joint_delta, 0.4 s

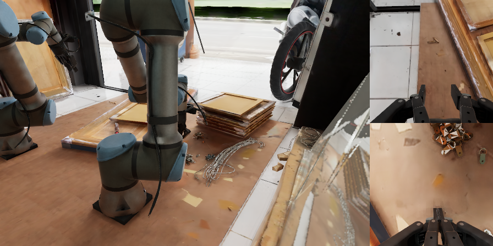R joints -65 -99 -133 -38 91 31, 422 -285 15, 0 0 -100, -11 -99 0, 3. L joints -51 -66 -124 -60 76 37, 434 436 282, 43 0 -90, 0 -100 0, 49. Camera -442 -845 575, 78 47 -41, 52 -85 0

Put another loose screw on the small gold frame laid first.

R500536514451500500497 L500500500500500500501
